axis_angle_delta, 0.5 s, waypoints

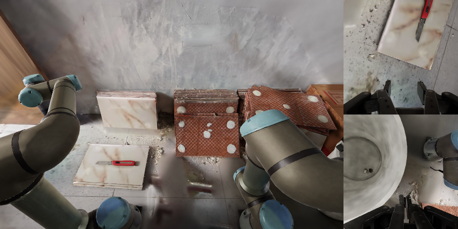R 222 -583 358, -5 25 -97, -18 95 25, 6. L 371 691 218, -28 -9 -96, -91 -29 29, 49. Camera -128 58 930, 67 4 -74, 4 -100 -3

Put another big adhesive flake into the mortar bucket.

right position: -2.2 -12.7 -5.3; rotation: 0.32 -0.05 0.95 12.0; gripper: 0.0
left position: 0.0 0.0 0.0; rotation: 0.10 -0.67 0.74 0.1; gripper: 4.9
